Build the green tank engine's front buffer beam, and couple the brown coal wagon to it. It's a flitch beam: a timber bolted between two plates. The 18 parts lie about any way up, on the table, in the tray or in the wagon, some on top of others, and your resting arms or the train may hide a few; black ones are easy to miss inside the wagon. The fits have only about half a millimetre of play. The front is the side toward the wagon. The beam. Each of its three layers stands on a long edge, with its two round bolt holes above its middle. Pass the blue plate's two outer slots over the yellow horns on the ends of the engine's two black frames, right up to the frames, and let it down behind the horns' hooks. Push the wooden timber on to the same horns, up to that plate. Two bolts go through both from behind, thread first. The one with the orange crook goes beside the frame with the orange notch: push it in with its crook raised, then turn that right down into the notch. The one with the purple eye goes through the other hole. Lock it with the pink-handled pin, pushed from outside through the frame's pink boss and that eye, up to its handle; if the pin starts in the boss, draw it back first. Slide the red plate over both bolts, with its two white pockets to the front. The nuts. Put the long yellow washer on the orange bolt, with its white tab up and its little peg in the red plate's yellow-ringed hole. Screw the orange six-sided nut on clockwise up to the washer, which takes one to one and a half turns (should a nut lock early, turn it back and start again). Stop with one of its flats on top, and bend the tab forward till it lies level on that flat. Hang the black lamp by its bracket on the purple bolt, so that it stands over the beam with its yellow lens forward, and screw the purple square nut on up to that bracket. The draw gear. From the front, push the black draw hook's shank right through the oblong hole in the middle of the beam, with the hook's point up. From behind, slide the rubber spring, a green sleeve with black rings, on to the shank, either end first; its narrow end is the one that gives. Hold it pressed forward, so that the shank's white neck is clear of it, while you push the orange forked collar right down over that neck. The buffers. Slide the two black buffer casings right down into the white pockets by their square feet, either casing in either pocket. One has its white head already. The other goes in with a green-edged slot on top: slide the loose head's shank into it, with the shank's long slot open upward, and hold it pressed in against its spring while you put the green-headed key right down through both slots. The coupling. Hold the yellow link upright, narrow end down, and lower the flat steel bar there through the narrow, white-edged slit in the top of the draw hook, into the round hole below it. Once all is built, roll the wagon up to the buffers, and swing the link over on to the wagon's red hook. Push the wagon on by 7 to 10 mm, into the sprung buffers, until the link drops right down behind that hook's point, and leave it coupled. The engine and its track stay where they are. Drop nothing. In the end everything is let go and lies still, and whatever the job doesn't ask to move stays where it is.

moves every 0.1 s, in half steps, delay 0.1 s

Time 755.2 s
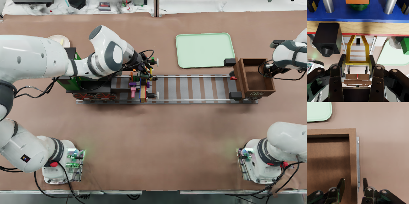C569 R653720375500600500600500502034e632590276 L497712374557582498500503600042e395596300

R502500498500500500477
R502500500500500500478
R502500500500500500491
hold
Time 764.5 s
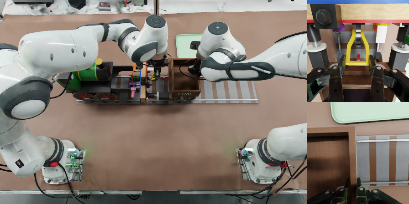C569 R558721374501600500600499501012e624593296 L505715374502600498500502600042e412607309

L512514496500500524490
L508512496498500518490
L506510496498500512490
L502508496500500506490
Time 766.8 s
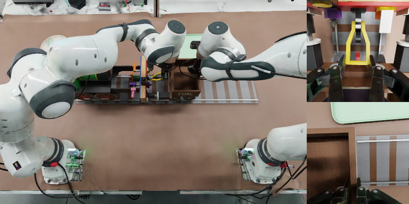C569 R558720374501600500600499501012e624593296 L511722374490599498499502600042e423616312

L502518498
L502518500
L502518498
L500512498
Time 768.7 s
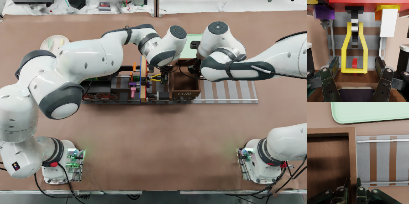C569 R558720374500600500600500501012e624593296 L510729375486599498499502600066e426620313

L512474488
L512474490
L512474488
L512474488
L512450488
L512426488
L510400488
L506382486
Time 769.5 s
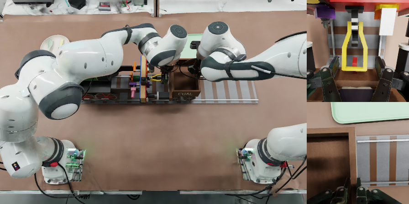C569 R558720374500600500600500501012e624593296 L511727376486599498499501600066e426619312

L494366486
L484360484
L468354484498504496500
L456352484498504496500
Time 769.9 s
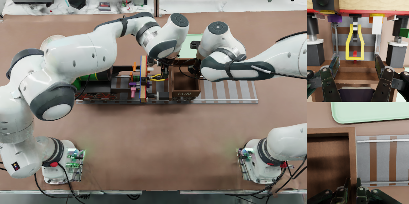C569 R558720374500600500600500501012e624593296 L509712376486599499498501600066e423615310

L442354483498504494500
L430358481498504494500
L412370479496506494500
L398380475496506494500
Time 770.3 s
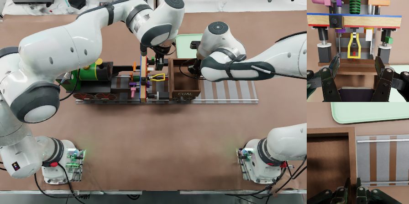C569 R558720374500600500600500501012e624593296 L502694377486599500498500600066e416608307

L384394473496506494500
L374404471496506494500
L368414471496506496500
L364420469498506496500
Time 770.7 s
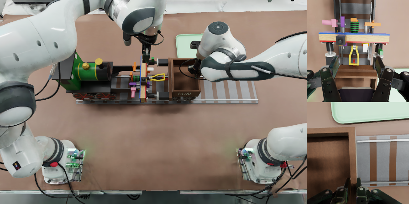C569 R558720374500600500600500501012e624593296 L487680378486599499498501600066e405600302

L366426471498506494500
L366428471500506494500
L370430473500506496500
L374434473500506496500
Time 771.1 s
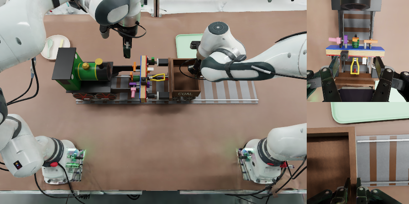C569 R558720374500600500600500501012e624593296 L469670378487599498497502600066e393594295

L412450473502508496500
L446468474502508496500
L476484474502508496500
L490492476500508498500
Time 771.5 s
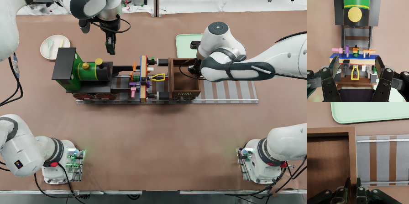C569 R558720374500600500600500501012e624593296 L456664377487599498497502600066e384592290

L494494482500508498500
L496490482502508498500
L496488484502508496500
L498488484502508496500
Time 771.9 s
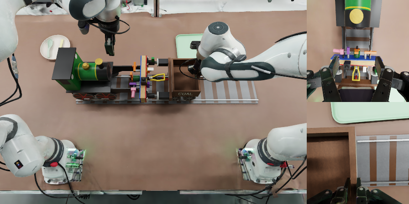C569 R558720374500600500600500501012e624593296 L456664376487599497497503600066e384591290

L498488484502508496500
L498488484502506496500
L498488484502506496500
L498486484502506496500
L498486484502506496500
L498486484502506496500
L498486484502506496500
L498486484502506496500
L498488484502506496500
L498490486502506498500
L498494490
L500498494
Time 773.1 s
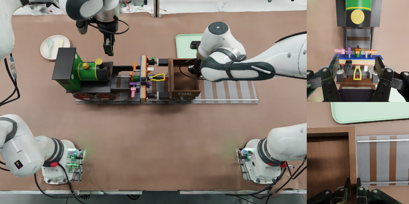C569 R558720374500600500600500501012e624593296 L455663375488599498499502600066e382591289

hold
hold
hold
hold
hold
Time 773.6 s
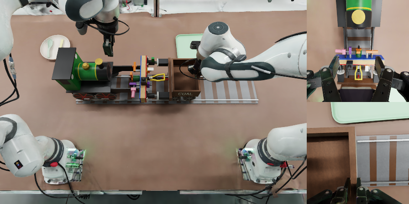C569 R558720374500600500600500501012e624593296 L455663374488599498500502600066e382591288

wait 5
R496500502
R492500502
R488500502
R484500502
R480500502
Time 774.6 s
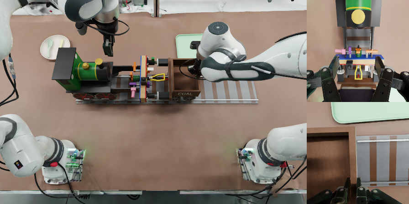C569 R558720374501600501600499501012e624593296 L455663374488599499500502600066e382591288

R476500502
R476500502
R476500502
R476500502
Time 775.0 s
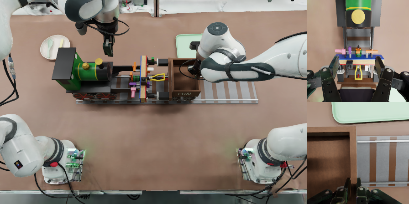C569 R558720374501600501600499503012e624593296 L455663374488599499500502600066e382591288

R478500502
R478500502
R480500502
R482502504
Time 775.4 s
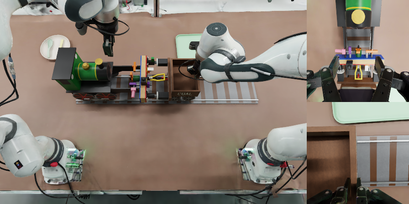C569 R557720373501600502600498502012e624593296 L455663374488599499500502600066e382591288

R482502504
R484502504
R480502504
R478502504
R476502504
R474502504
R472502504
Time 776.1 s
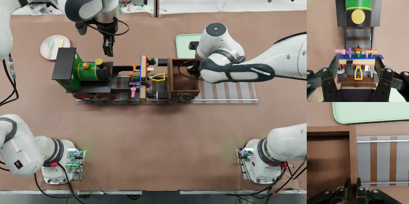C569 R557720373502600502600498502012e624593296 L455663374488599499500502600066e382591288

R472502504
R474502504
R476502504
R478502504
